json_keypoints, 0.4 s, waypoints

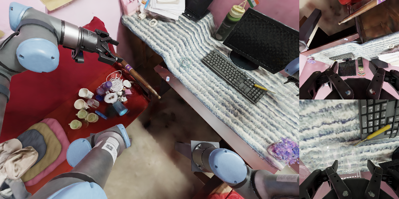R 404 -778 415, 12 -16 -98, 82 57 0, 81. L 440 165 631, 24 -67 -70, 94 34 0, 88. Camera 89 -6 1074, 29 5 -95, 7 -100 -3
{"right": {"points": [390.0, -758.3, 532.3, 362.8, -807.0, 414.6, 446.0, -748.9, 415.0]}, "left": {"points": [411.3, 245.3, 715.7, 490.8, 183.3, 631.3, 389.6, 147.0, 631.2]}}

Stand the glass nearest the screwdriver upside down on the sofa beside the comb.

{"right": {"points": [411.4, -780.7, 516.4, 377.7, -820.9, 397.0, 461.3, -762.6, 397.3]}, "left": {"points": [411.5, 245.2, 716.0, 490.8, 183.3, 631.3, 389.8, 147.1, 631.3]}}
